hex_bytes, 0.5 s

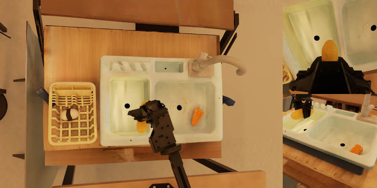R 158 670 -39, 3 100 -9, 98 -5 -20, 30. Camera 796, 22 97 4, 98 -22 0

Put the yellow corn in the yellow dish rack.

7274F87EC7AE783AC1FFF
